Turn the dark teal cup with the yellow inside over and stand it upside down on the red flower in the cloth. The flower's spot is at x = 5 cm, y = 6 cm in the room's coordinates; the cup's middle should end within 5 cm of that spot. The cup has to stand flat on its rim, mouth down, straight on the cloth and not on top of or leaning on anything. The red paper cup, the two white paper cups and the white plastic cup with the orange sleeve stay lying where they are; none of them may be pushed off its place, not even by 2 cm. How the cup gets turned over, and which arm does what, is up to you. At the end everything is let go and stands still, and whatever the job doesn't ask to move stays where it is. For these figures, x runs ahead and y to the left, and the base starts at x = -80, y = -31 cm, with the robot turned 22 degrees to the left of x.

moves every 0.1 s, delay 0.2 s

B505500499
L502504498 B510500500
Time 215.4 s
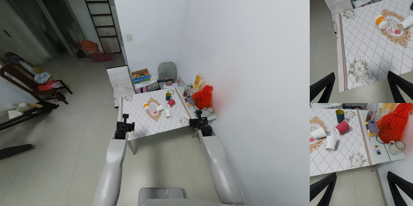C548 R585677368508559581599483503089e580650216 L440684361491564576599513500089e452650211 E500549

L502504498 B515500500
L502504498 B518500500
L501502499 B520500499
B520500499
B520500500
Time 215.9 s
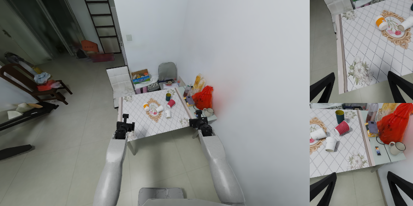C548 R585677368508559581599483503089e580650216 L440684361491564576599513500089e452650211 E500549

B520500500
B520500500
B520500500
B520500500
B520500500
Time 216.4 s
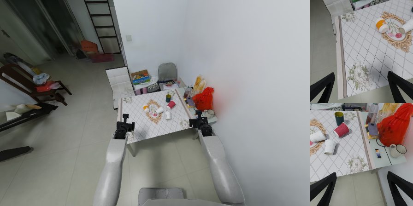C548 R585677368508559581599483503089e580650216 L440684361491564576599513500089e452650211 E500549

B520500500
B520500500
B520500500
B520500500
B520500500
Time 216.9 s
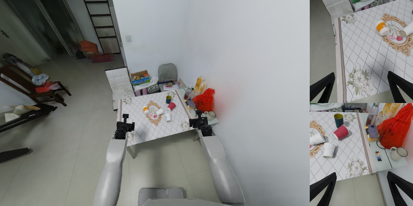C548 R585677368508559581599483503089e580650216 L440684361491564576599513500089e452650211 E500549

B520500500
B520500500
B521500500
B521500500
B521500500
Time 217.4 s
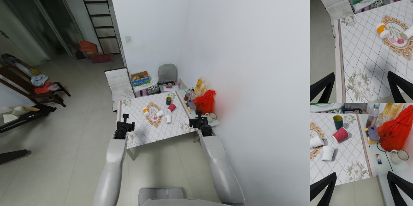C548 R585677368508559581599483503089e580650216 L440684361491564576599513500089e452650211 E500549

B520500500
B520500500
B520500500
B520500500
B520500500
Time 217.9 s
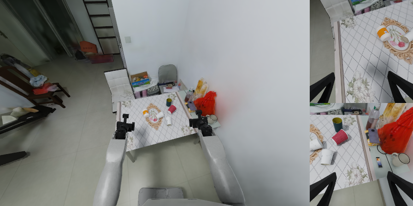C548 R585677368508559581599483503089e580650216 L440684361491564576599513500089e452650211 E500549

B520500500
B520500500
B520500500
B520500500
B520500500
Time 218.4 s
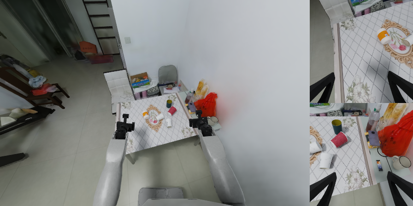C548 R585677368508559581599483503089e580650216 L440684361491564576599513500089e452650211 E500549

B520500500
B520500500
B520500500
B520500500
B520500500
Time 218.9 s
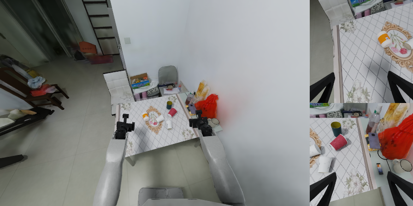C548 R585677368508559581599483503089e580650216 L440684361491564576599513500089e452650211 E500549

B521500500
B521500500
B521500500
B520500500
B520500500
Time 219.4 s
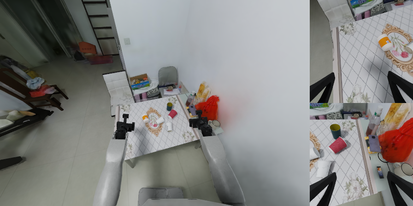C548 R585677368508559581599483503089e580650216 L440684361491564576599513500089e452650211 E500549

B520500500
B520500500
B520500500
B520500500
B520500500
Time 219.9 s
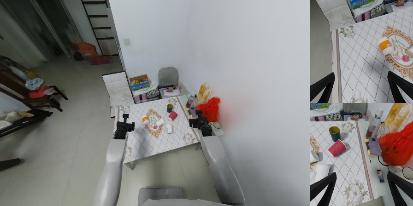C548 R585677368508559581599483503089e580650216 L440684361491564576599513500089e452650211 E500549

B520500500
B520500500
B520500500
B520500500
B520500500
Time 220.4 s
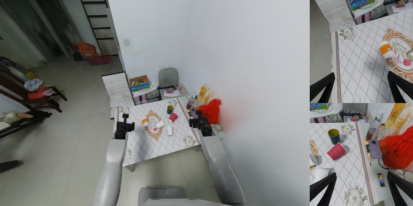C548 R585677368508559581599483503089e580650216 L440684361491564576599513500089e452650211 E500549

B520500500
B520500500
B520500500
B520500500
B520500500
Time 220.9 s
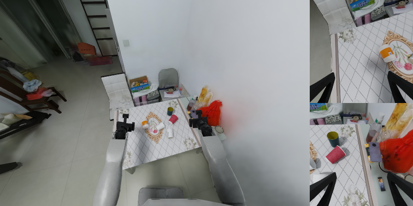C548 R585677368508559581599483503089e580650216 L440684361491564576599513500089e452650211 E500549

B520500500
B521500500
B521500500
B521500500
B520500500
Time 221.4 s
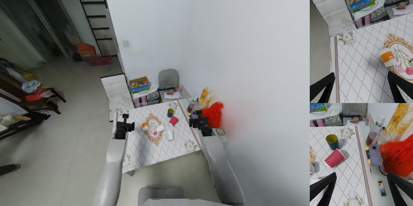C548 R585677368508559581599483503089e580650216 L440684361491564576599513500089e452650211 E500549

B520500500
B520500500
B520500500
B520500500
B520500500
